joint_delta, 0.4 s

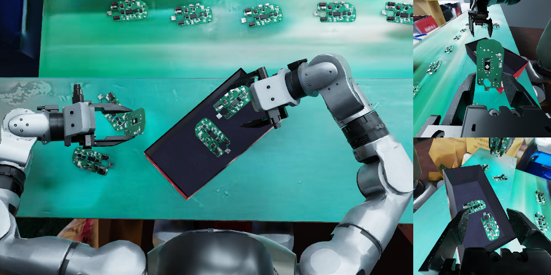R joints -57 -47 46 19 32 -4 77, 267 -33 115, -22 81 -53, 94 33 11, 65. L joints -60 91 -86 12 -75 -32 -72, 234 167 138, 8 -90 -42, -99 -10 3, 43. Camera 154 -2 849, 8 4 -100, 0 -100 -4

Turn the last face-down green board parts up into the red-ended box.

R609483422490645469507501 L532397507428469442611489
